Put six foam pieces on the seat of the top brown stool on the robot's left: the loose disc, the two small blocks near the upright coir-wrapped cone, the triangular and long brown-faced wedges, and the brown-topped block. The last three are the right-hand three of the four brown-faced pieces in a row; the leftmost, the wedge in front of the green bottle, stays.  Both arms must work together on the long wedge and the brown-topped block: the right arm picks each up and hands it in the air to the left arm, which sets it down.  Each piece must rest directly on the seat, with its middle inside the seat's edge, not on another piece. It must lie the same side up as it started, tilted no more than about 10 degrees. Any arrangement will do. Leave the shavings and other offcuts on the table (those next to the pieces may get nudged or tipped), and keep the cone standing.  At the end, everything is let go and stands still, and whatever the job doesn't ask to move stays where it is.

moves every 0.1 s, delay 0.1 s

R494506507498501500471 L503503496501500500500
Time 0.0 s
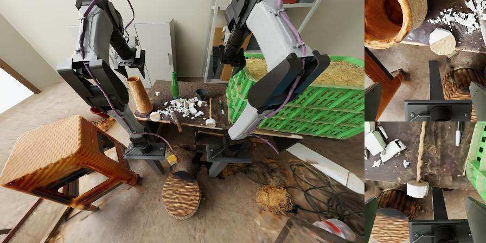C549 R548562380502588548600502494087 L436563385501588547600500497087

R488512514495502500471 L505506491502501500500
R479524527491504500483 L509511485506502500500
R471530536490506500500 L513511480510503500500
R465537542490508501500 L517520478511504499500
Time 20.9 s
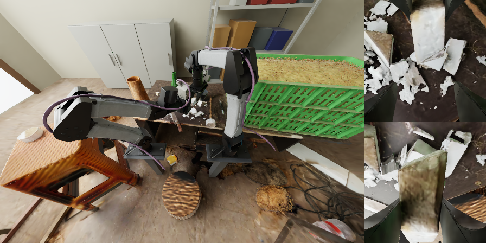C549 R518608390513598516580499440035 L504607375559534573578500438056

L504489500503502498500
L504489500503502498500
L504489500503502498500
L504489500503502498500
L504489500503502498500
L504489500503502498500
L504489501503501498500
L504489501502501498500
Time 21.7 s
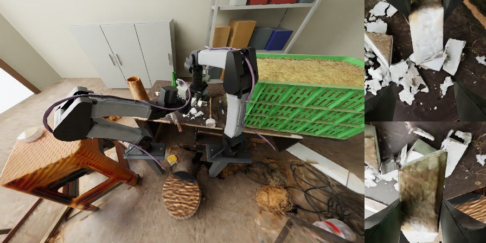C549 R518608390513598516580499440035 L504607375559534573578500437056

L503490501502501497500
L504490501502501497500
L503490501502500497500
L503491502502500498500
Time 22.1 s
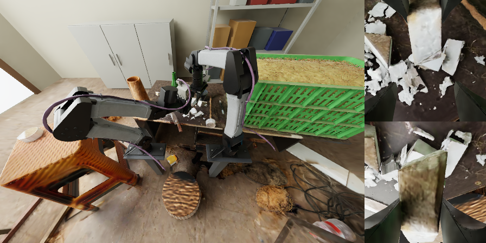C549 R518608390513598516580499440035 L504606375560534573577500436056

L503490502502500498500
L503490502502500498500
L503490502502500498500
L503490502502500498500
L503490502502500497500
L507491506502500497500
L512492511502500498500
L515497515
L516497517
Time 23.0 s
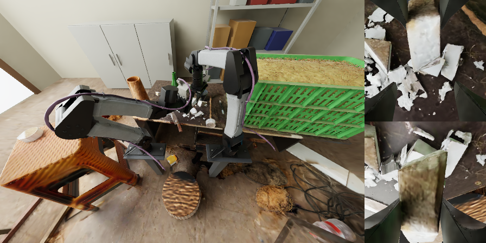C549 R518608390513598516580499440035 L506606376560533573577500436056

L513495515
L511495513
L510495512
L510495512
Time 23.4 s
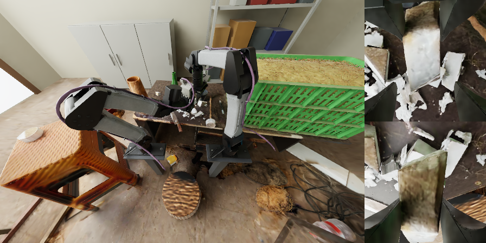C549 R518608390513598516580499440035 L509607380560533573577501436056

L510495512
L508494510
L508494509
L509494510
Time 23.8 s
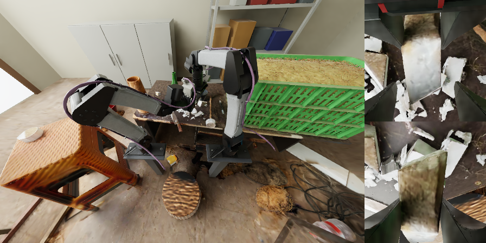C549 R518608390513598516580499440035 L511608382560533573577501436056

L509494511
L507495509
L505494507
L504493505
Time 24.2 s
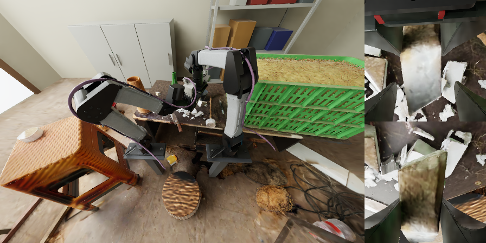C549 R518608390513598516580499440035 L512609383560533573577501436056

L504492505
L504492505
L504492505
L504492505
L504492505
L503495504
L502498503
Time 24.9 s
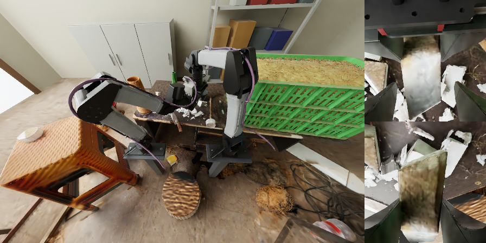C549 R518608390513598516580499440035 L513607384560532573577500436056

hold
hold
L501499501500500499495
L501500501500500499495
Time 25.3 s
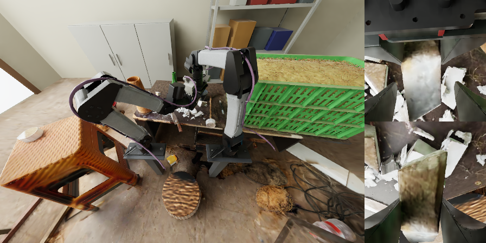C549 R518608390513598516580499440035 L513607384560532573577500436055

L500500500500500499492
L500501500500500500492
L500501500499500500492
L500501500499500500492
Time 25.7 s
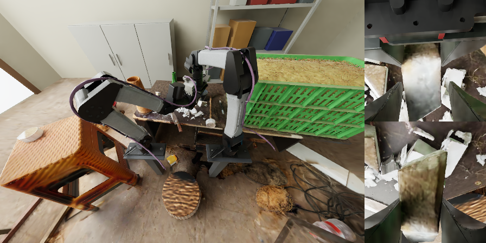C549 R518608390513598516580499440035 L513607385561531573577500436046

L500501500500500500492
L500501500500500500492
L499502499499500500492
L500502499499500500492
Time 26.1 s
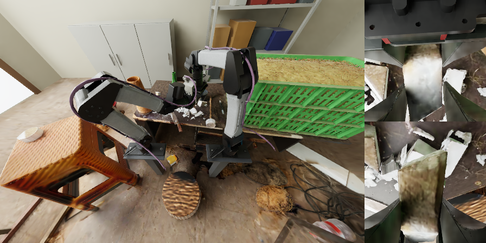C549 R518608390513598516580499440035 L513607385561531573577500436034

L500502499499500500492
L500502499499500500492
L501501499499500500495
L500501499499500500495
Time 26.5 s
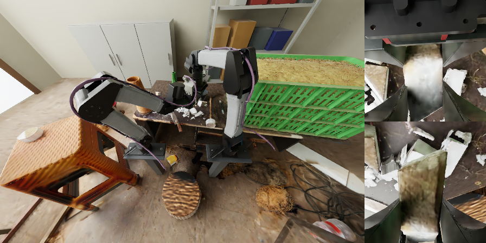C549 R518608390513598516580499440035 L513607385561531573577500436031

L500501499499500500506
hold
hold
hold
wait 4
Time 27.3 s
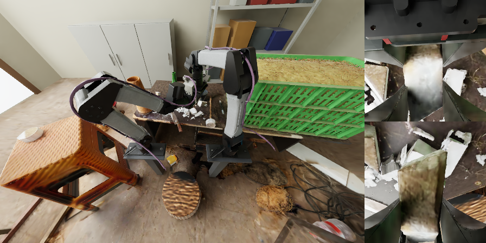C549 R518608390513598516580499440035 L513607385560531573577500436030

hold
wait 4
R500500500500500500522
R500500500500500500522
R500500500500500500514
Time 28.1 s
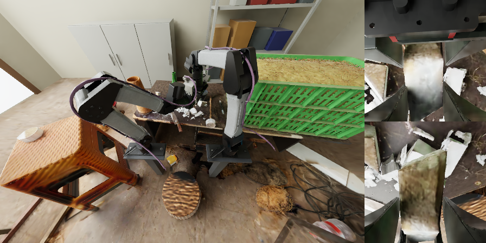C549 R518608390513598516580499440049 L513607385560532573577500436030

hold
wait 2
L495497493
L489494486
R507498508 L480491478500499501500
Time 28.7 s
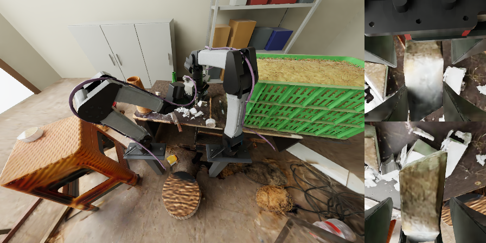C549 R518608390513598516580499440056 L512606384561532573577499436030

R514497517 L474494472498499502500
R524494528499493499500 L475500475493498506500
R535493535498486497500 L477501482489497509500
R533492530497475495500 L479496489487496510500
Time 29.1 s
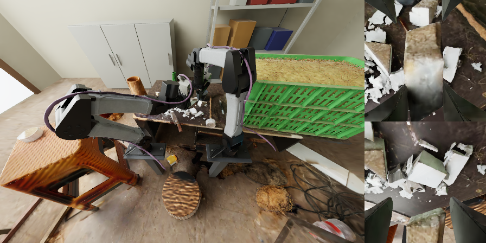C549 R521606397513598518581500442056 L504604376559540570577500436030

R526492522497465494500 L482479495489495507500
R518493514496459493500 L479469498490493505500
R515494510495457492500 L474467500490492505500
R514496507495456492500 L466459504490489503500
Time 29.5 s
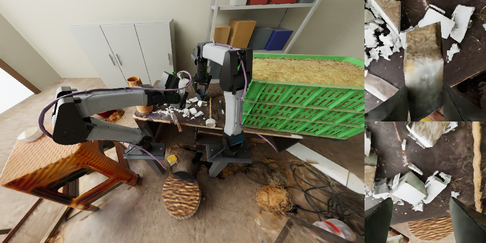C549 R528603404512597520595494468056 L496602371547561564580501440030

R512496506495456492500 L460452508490487502500
R510496505494456491500 L456444517495484498500
R507496504494456491500 L455442524498483496500
R504497502494456491500 L452446528501482495500
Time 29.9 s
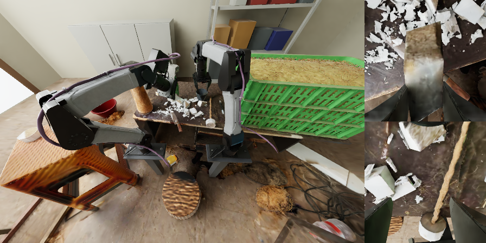C549 R531601405512597520599487505056 L482588373535570563588499453030

R502497501494456491500 L450450530504483496500
R499496500494455491500 L446453529506484497500
R498495500494455491500 L444456527507484498500
R498494500494455491500 L439460522508484499500
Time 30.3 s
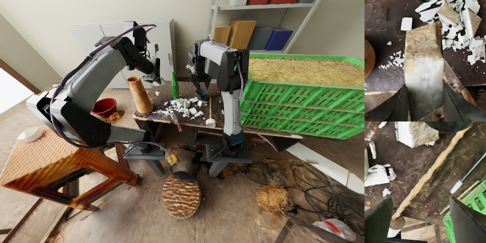C549 R531600406511597520587481545056 L463570383521565573597494477030

R498492501494456491500 L436464517508485500500
R498492502494456491500 L432471508507484501500
R497492503494456491500 L430476503506484502500
R497495504494456490500 L429487491504484501500
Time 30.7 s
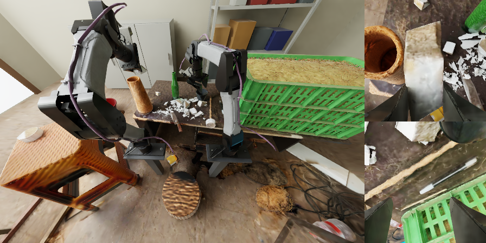C549 R530598406511598518555479581056 L436555390499556583600494505030

R497497504494456491500 L429496483502484501500
R499502504493456490500 L434507472500484500500
R500506502492456489500 L438514466499484499500
R501512499491456489500 L443521458498483499500
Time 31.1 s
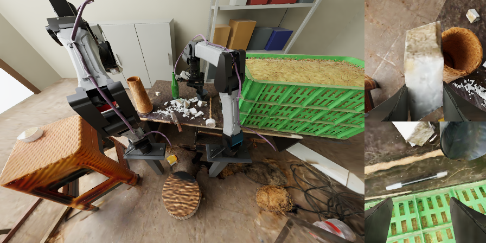C549 R529598407512598518521480596056 L413553384479554582596494528030

R500513500492456490500 L447528453498482499500
R500515500492456490500 L450526449498482501500
R500514500493456491500 L450523447499481503500
R501521500494460492500 L451521445499481505500
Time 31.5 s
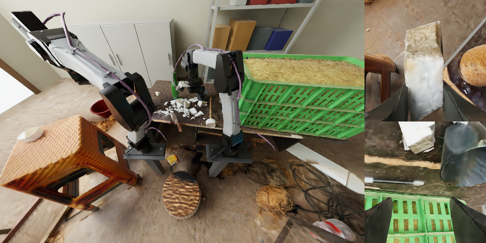C549 R528606408517598513473492596056 L389559365455554571582494557030

R503529499494464493500 L452522443498481505500
R506529499495474494500 L453523442498482505500
R508526499496483496500 L453523441499482504500
R507513499498491498500 L453527442500483503500
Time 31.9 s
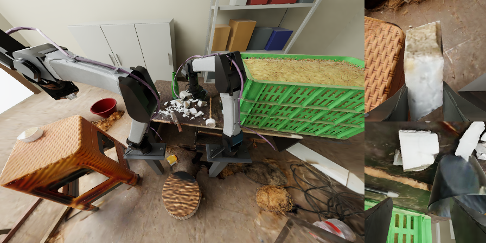C549 R528617409518597514445499583056 L370562344433549556564500577030

R505505497499494499500 L452532443501484502500
R504501497499497500500 L454536443502486501500
R505500497 L455539443504487501500
R505499497 L459543442505488501500
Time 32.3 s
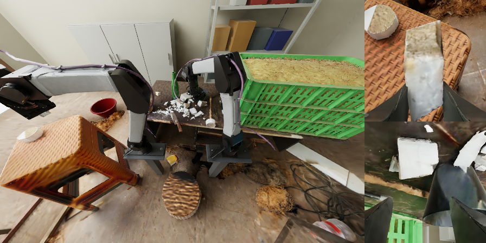C549 R528619409518597514440500580056 L354566326419542541547504588030

R505499497 L463547442506489501500
R504499497 L469553444507490500500
R505499497 L474557445508490500500
R504499497 L484562457508492499500
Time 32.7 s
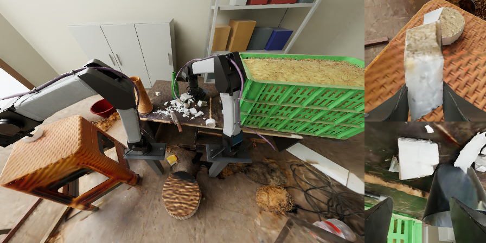C549 R528619409519597514439500580056 L337577301409532527530505595030

R504499497 L493565467508495497500
R504498497 L500559485507498496500
R504498497 L504551495505500495500
R504498498 L506539503504501496500
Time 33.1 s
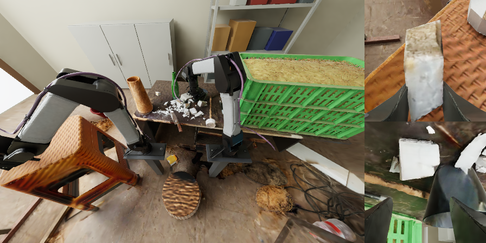C549 R528619409519597513439501579056 L332590289406528521523503597030

R504498498 L506531503503500496500
R504497498 L506525502503500496500
R504497498 L506521502503500496500
R504497498 L505518501503500496500
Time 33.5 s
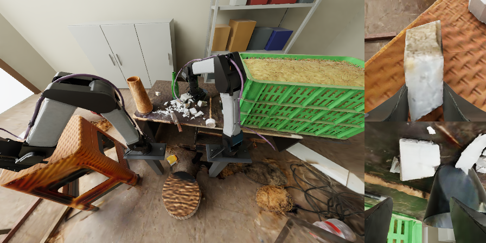C549 R528620409519597513439501579056 L332596290407528522523501597030

R504497498 L505518501503500496500
R504497498 L505517501503500496500
R503497499 L505517501502500496500
R502497500 L505517501502500497500
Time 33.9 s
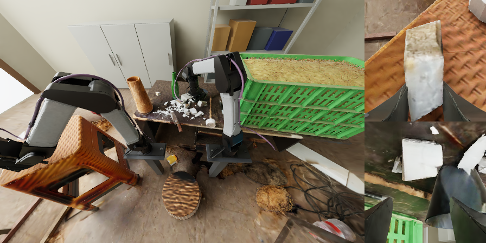C549 R529620409519597513439501579056 L332597290407529522523501597030

L505517501502500497500
L505517501502500496500
L506518501503500496500
L506517501503500496500
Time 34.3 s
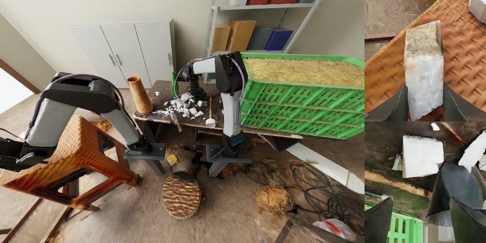C549 R529619409519597513439501579056 L332596290407528522523501597030

L506518501503500496500
L505517501502500496500
L505518502502500496500
L505518502502500496500
L505518501503500496500
L506517501503500496500
L505518502502500496500
L505517501502500496500
L506517502502500496500
L505517501502500496500
L505517502503500496500
L505517502503500496500
L505517501502500496500
L505517501502500496500
L505522501502500496500
L505526502502500496500
L506528502503500496500
L506529502503500496500
L506524502503500496531
L506522502503500495531
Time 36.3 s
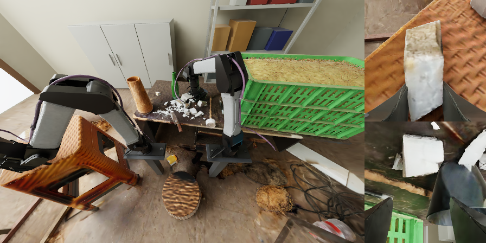C549 R530619409519597514439501579056 L332599290406528522523502597036

L507520502503500495518
L506519502502500496500
L506519502502500496500
L506519502502500496500
L504502500502500497500
L502486499
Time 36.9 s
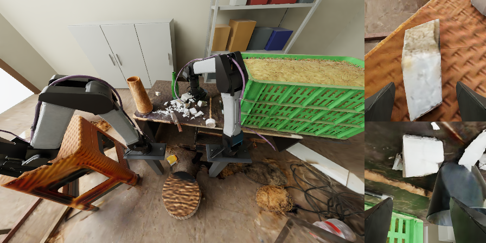C549 R529619409519597514439501579056 L332600290407528522523501597060

L501472499
L500460498
L498450499497500505500
L498444500496501507500
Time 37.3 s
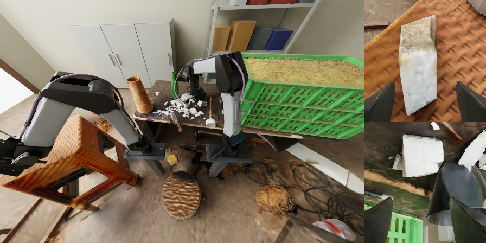C549 R529619409519597514439501579056 L334599290409534523523496597060

L502447509496502505500
L505451518496504503500
L511450534495508502500
L514447548493511502500
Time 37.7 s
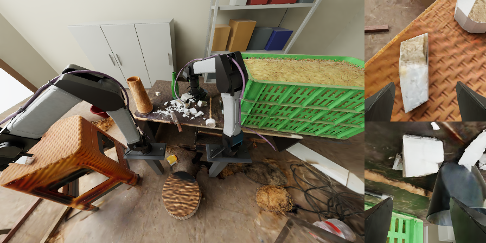C549 R529619409519597514439501579056 L336586293410535525525495597060

L520447561490514502500
L523450566489516502500
L525458569488517503500
L525465569488518503500
